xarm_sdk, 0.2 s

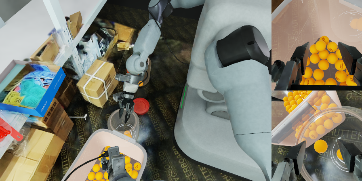R 316 247 221, 0 70 -72, 76 -46 -45, 52. L 308 429 229, 48 -47 -74, -82 -54 -19, 47. Camera 129 578 1023, 19 -54 -82, -94 -33 0
right.set_servo_cartesian([315.7, 247.1, 221.4, -148.1, -32.1, 40.4])
right.set_gripper_position(440)
left.set_servo_cartesian([308.1, 429.2, 228.8, -165.6, -40.1, -65.7])
left.set_gripper_position(396)

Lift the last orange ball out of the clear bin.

right.set_servo_cartesian([316.1, 244.6, 233.2, -146.3, -31.9, 38.4])
right.set_gripper_position(442)
left.set_servo_cartesian([306.3, 444.8, 181.2, -169.8, -31.2, -61.3])
